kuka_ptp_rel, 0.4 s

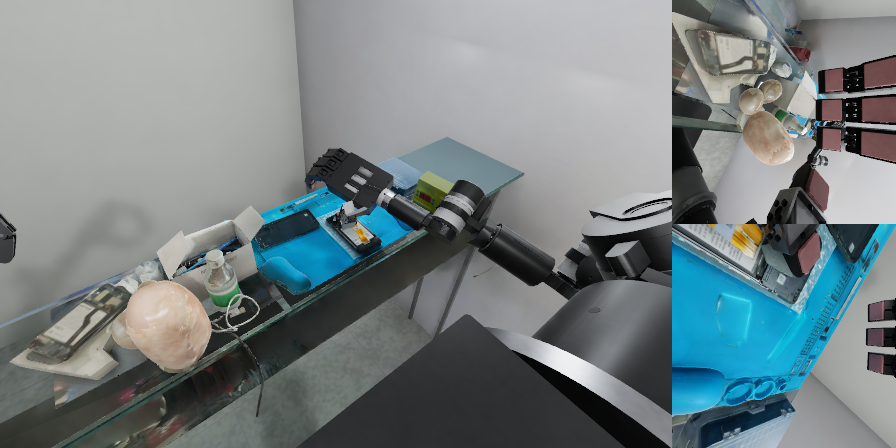R joints 130 -42 -118 -95 23 13 8, 671 -450 40, 48 68 -55, 85 -52 10, 100, tips -31 89 164, 22 194 214, 19 219 189, 19 239 159. L joints 7 52 146 82 23 25 41, 588 174 282, -59 -78 19, -74 62 26, 40, tips -21 -99 156, -32 -139 155, -37 -159 131, -36 -177 103. Torso joints 166. Base. Head -36 41. Camera 96 -37 595, 61 -43 -66, -58 -82 0

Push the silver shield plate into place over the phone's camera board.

R: PTP_REL {A1 0.59, A2 -0.20, A3 -0.46, A4 0.53, A5 0.03, A6 -0.06, A7 -0.04}
R: GRIP(99.6)
L: GRIP(39.3)
